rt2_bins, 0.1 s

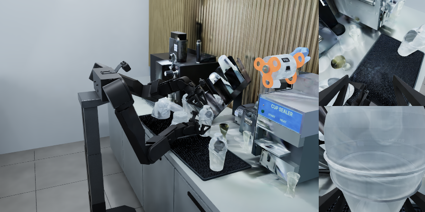R 689 -61 80, 99 15 -5, 15 -99 -1, 82. L 616 -153 257, 45 -62 -65, -81 -59 0, 72. Base. Camera -195 -1588 840, 33 88 -34, 93 -36 0

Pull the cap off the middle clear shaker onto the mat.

0 121 114 127 128 130 132 151 128 128 128 128 128 128 72 128 128 128
